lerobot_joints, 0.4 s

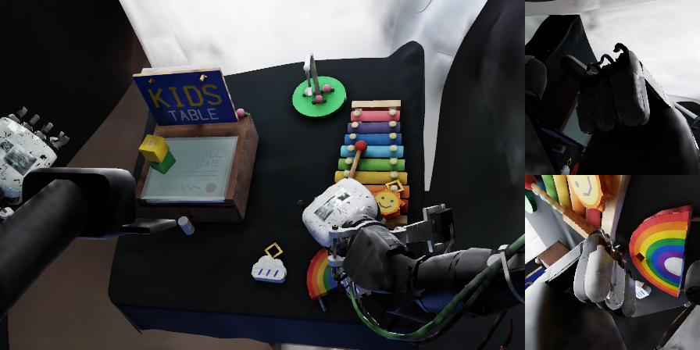R joints -49 -55 34 52 39 -123, 322 -109 16, -6 15 -99, -87 -49 -2, 78, tips 8 118 77, 9 16 83, 17 73 10, 36 72 1, 51 71 -11. L joints 89 -31 44 158 83 -79, 412 369 142, 38 -2 -92, 80 -48 35, 17, tips 39 -93 72, 37 -48 74, 22 -73 14, 35 -72 0, 48 -70 -14. Camera -5 -194 724, 53 26 -80, 14 -97 -22
{"right_j1.pos": -49.2, "right_j2.pos": -55.0, "right_j3.pos": 33.6, "right_j4.pos": 51.5, "right_j5.pos": 39.0, "right_j6.pos": -122.6, "right_grip.pos": 78, "right_thumb_x.pos": 8.5, "right_thumb_y.pos": 118.4, "right_thumb_z.pos": 77.0, "right_index_x.pos": 8.6, "right_index_y.pos": 15.8, "right_index_z.pos": 83.3, "right_middle_x.pos": 16.9, "right_middle_y.pos": 73.4, "right_middle_z.pos": 9.8, "right_ring_x.pos": 35.6, "right_ring_y.pos": 71.9, "right_ring_z.pos": 0.7, "right_little_x.pos": 51.1, "right_little_y.pos": 70.8, "right_little_z.pos": -10.6, "left_j1.pos": 89.0, "left_j2.pos": -31.5, "left_j3.pos": 44.2, "left_j4.pos": 157.6, "left_j5.pos": 82.6, "left_j6.pos": -78.7, "left_grip.pos": 18, "left_thumb_x.pos": 38.6, "left_thumb_y.pos": -92.5, "left_thumb_z.pos": 71.6, "left_index_x.pos": 37.1, "left_index_y.pos": -47.8, "left_index_z.pos": 73.9, "left_middle_x.pos": 22.2, "left_middle_y.pos": -73.1, "left_middle_z.pos": 14.1, "left_ring_x.pos": 34.7, "left_ring_y.pos": -72.2, "left_ring_z.pos": -0.1, "left_little_x.pos": 48.2, "left_little_y.pos": -70.2, "left_little_z.pos": -14.1}

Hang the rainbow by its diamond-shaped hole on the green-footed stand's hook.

{"right_j1.pos": -49.5, "right_j2.pos": -55.0, "right_j3.pos": 33.6, "right_j4.pos": 51.4, "right_j5.pos": 39.1, "right_j6.pos": -122.3, "right_grip.pos": 32, "right_thumb_x.pos": 9.8, "right_thumb_y.pos": 111.7, "right_thumb_z.pos": 77.1, "right_index_x.pos": 9.9, "right_index_y.pos": 22.3, "right_index_z.pos": 83.0, "right_middle_x.pos": 17.0, "right_middle_y.pos": 73.4, "right_middle_z.pos": 9.9, "right_ring_x.pos": 35.6, "right_ring_y.pos": 71.9, "right_ring_z.pos": 0.7, "right_little_x.pos": 51.1, "right_little_y.pos": 70.8, "right_little_z.pos": -10.6, "left_j1.pos": 89.0, "left_j2.pos": -31.5, "left_j3.pos": 44.2, "left_j4.pos": 157.6, "left_j5.pos": 82.6, "left_j6.pos": -78.7, "left_grip.pos": 23, "left_thumb_x.pos": 38.6, "left_thumb_y.pos": -92.2, "left_thumb_z.pos": 71.5, "left_index_x.pos": 37.1, "left_index_y.pos": -48.6, "left_index_z.pos": 73.6, "left_middle_x.pos": 22.2, "left_middle_y.pos": -73.1, "left_middle_z.pos": 14.1, "left_ring_x.pos": 34.7, "left_ring_y.pos": -72.2, "left_ring_z.pos": -0.2, "left_little_x.pos": 48.2, "left_little_y.pos": -70.2, "left_little_z.pos": -14.1}
